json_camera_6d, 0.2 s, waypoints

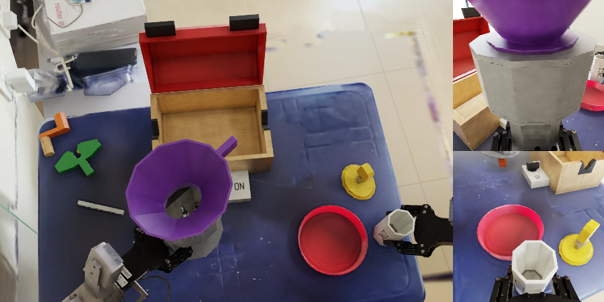R 305 142 951, -83 3 56, 21 -91 35, 46. L -77 128 872, 72 -57 39, 68 68 -27, 54. Camera 988, 0 -36 -93
{"right": {"position": [0.305, 0.142, 0.951], "rotation": [-0.522, -0.406, -0.750, 0.207, -0.913, 0.351], "gripper": 0.046}, "left": {"position": [-0.077, 0.128, 0.872], "rotation": [0.110, -0.460, -0.881, 0.683, 0.679, -0.270], "gripper": 0.054}}

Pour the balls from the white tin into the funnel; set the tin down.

{"right": {"position": [0.304, 0.143, 0.953], "rotation": [-0.516, -0.413, -0.750, 0.207, -0.910, 0.359], "gripper": 0.068}, "left": {"position": [-0.078, 0.127, 0.872], "rotation": [0.110, -0.460, -0.881, 0.683, 0.679, -0.269], "gripper": 0.038}}
